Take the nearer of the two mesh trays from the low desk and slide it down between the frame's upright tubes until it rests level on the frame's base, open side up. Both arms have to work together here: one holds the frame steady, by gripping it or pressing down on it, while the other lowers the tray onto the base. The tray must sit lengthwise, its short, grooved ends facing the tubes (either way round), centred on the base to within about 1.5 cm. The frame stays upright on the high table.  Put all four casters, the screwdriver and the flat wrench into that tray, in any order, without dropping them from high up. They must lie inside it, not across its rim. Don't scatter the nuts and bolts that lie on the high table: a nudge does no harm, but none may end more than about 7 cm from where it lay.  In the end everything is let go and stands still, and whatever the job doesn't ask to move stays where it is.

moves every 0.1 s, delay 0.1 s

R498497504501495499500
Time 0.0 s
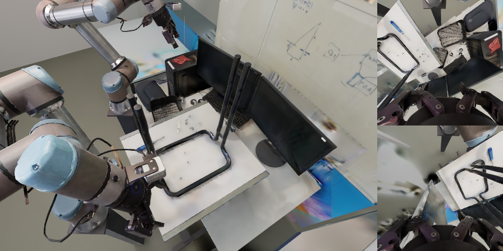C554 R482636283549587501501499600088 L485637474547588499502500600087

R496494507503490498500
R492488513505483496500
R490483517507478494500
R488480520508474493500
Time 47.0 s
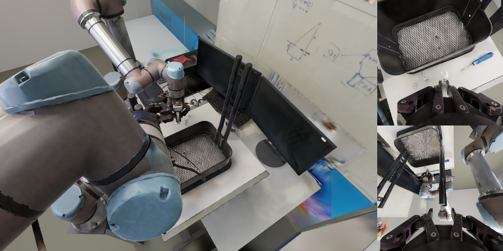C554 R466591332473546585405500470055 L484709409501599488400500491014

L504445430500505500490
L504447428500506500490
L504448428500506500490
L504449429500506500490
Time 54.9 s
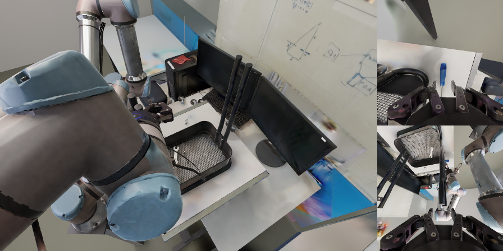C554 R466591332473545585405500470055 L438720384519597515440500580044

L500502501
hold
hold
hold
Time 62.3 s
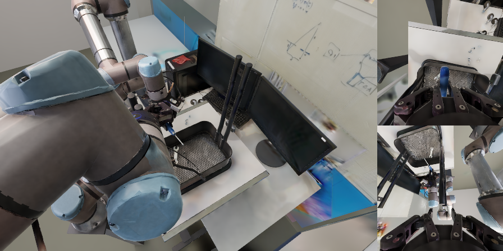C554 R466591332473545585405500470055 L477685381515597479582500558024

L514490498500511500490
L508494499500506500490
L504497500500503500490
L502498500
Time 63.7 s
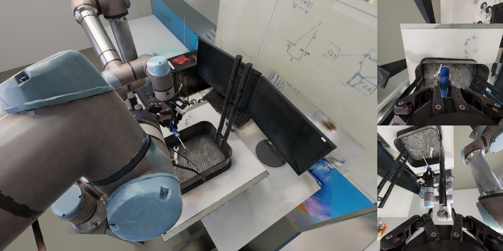C554 R466591332473545585405500470055 L481689376513597478587500549024

L493604452
L488607457
L485598466
L486577476
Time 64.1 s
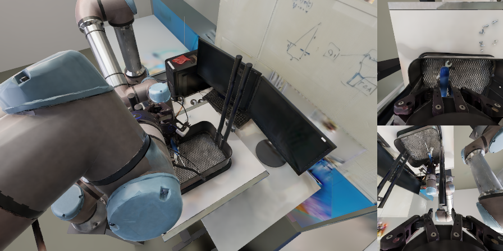C554 R466591332473545585405500470055 L480713365513597478587500549024

L490552486
L493531493
L496516497
L498508499
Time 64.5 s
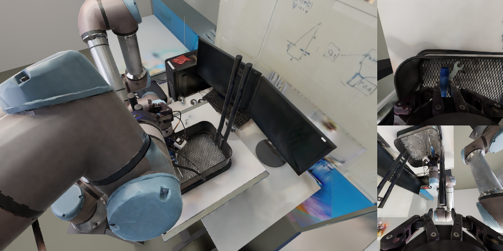C554 R466591332473545585405500470055 L478725362513597478587500549024

L499504499
L499503500
hold
hold
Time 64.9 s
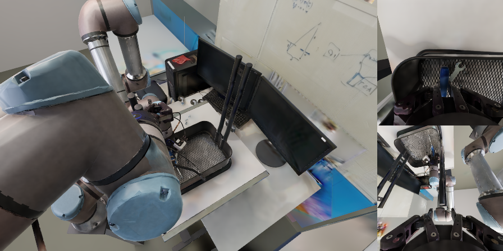C554 R466591332473545585405500470055 L477726361513597478587500549024

hold
hold
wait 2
L500499500500500500514
L500499500500500500509
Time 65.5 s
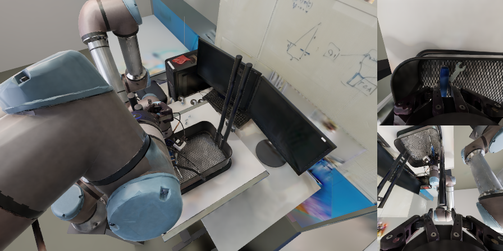C554 R466591332473545585405500470055 L477726361513597478587499549024

L500499500500500500509
L500499500500500500509
L500499500500500500506
hold
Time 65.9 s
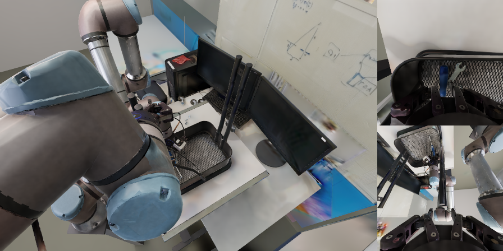C554 R466591332473545585405500470055 L477726362513597478587499549033

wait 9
L499484502
L499469504
L503450517
L507438530
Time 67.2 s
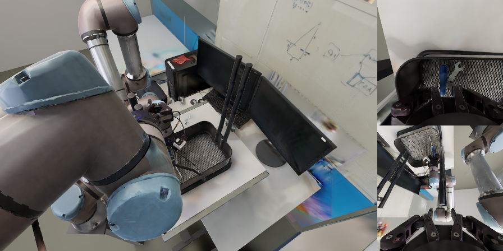C554 R466591332473545585405500470055 L477722362513597478587499549033

L514434547
L519434560
L516451551500500500540
L516452556500499501540
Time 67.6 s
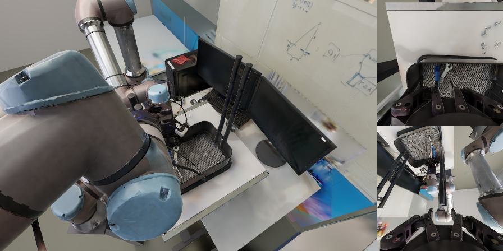C554 R466591332473545585405500470055 L481706373513597478587499549033

L516452560501498501540
L515448567502497501540
L514443573502496502534
L510455558502497501519
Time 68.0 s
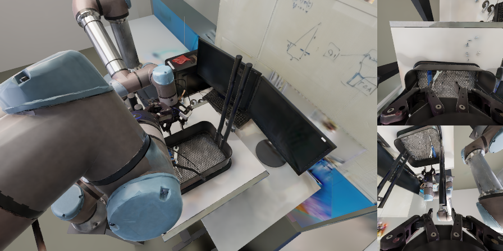C554 R466591332473545585405500470055 L485695387513597480586499551073

L509454560502496502507
L509452562502496502507
L510447568503495502500
L510442574503494502500
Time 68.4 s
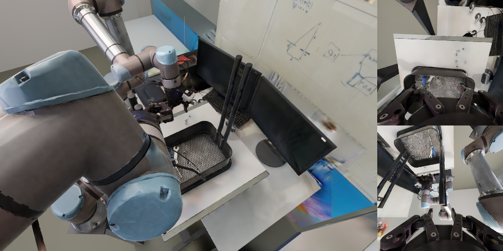C554 R466591332473545585405500470055 L487683402512598482584500554080

L507455558502496502500
L507454560502495502500
L507452561503496502500
L507454559503496502500
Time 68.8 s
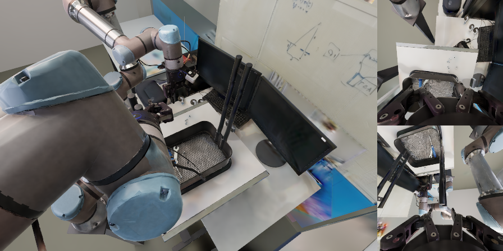C554 R466591332473545585405500470055 L489671417511598484582500557080

L507455557503496502500
L505467542502497501500
L503478528
L501488516
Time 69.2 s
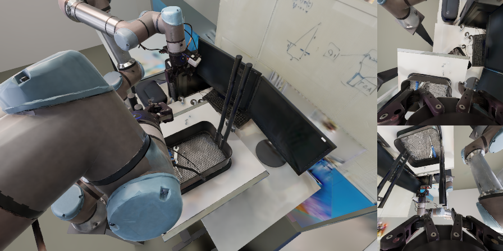C554 R466591332473545585405500470055 L491662430510599487580499559080

L501494508
L500497504
hold
hold
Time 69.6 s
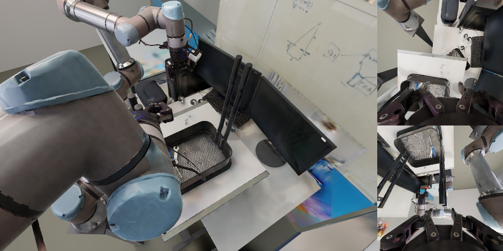C554 R466591332473545585405500470055 L491660432510599487580499560080

hold
L500501498
L500502498
L500502498
L500501499
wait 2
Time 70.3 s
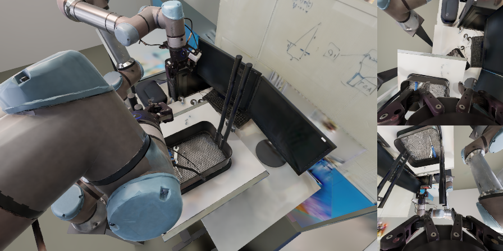C554 R466591332473545585405500470055 L491660431511599487580499560080

L503503501
L514509503500499501500
L529519508501498501500
L549532516502497501500
L568547527503496500500
L585564541503496500500
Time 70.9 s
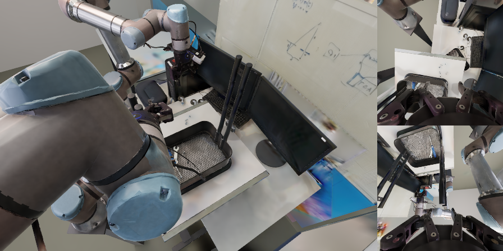C554 R466591332473545585405500470055 L499665433510599488579500561080

L597583558504495500500
L577569551503496500500
L580585567504495501500
L557564553503496501500
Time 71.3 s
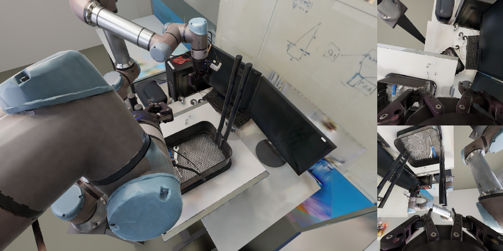C554 R466591332473545585405500470055 L519683445510599491577498564080

L562585573503495502500
L564607595504495502500
L551591582503496502500
L536569563502497501500
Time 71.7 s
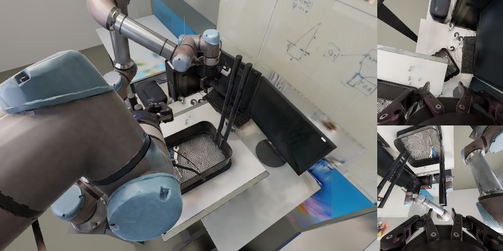C554 R466591332473545585405500470055 L535704463509599494574497567080

L532586580502496501500
L527612605503495502500
L521598592502496502500
L513575572502497502500
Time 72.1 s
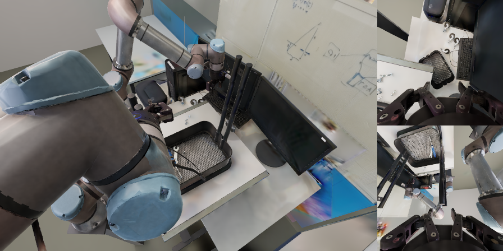C554 R466591332473545585405500470055 L542726482507600496572497569080

L503593587502496502500
L491617607502495503500
L490601593502496502500
L489577572501497502500
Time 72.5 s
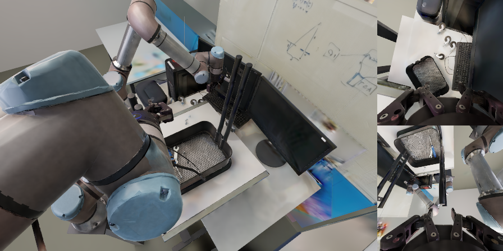C554 R466591332473545585405500470055 L543749503506600498570497572080

L477591581501497502500
L461610594501496503500
L464595580501496502500
L449609588501496503500
